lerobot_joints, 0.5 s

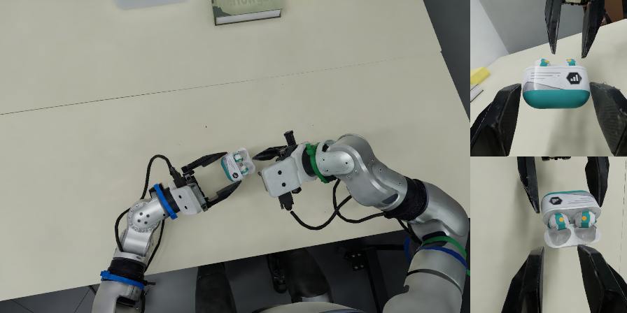R joints -52 -50 34 -25 7 36 61, 289 -21 127, 23 66 -72, 89 16 43, 24. L joints -29 43 -35 15 -33 -33 -45, 296 36 114, 30 -95 -1, -89 -27 -37, 53. Camera 157 56 747, 25 -6 -97, -20 -98 0
{"right_j1.pos": -51.5, "right_j2.pos": -49.5, "right_j3.pos": 34.4, "right_j4.pos": -25.3, "right_j5.pos": 6.8, "right_j6.pos": 35.8, "right_j7.pos": 60.6, "right_grip.pos": 30, "left_j1.pos": -28.8, "left_j2.pos": 43.4, "left_j3.pos": -35.2, "left_j4.pos": 15.2, "left_j5.pos": -32.8, "left_j6.pos": -33.0, "left_j7.pos": -44.6, "left_grip.pos": 66}

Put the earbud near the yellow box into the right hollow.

{"right_j1.pos": -54.6, "right_j2.pos": -49.2, "right_j3.pos": 33.5, "right_j4.pos": -14.9, "right_j5.pos": 9.1, "right_j6.pos": 25.3, "right_j7.pos": 66.6, "right_grip.pos": 28, "left_j1.pos": -28.8, "left_j2.pos": 43.4, "left_j3.pos": -35.2, "left_j4.pos": 15.2, "left_j5.pos": -32.8, "left_j6.pos": -33.0, "left_j7.pos": -44.6, "left_grip.pos": 16}
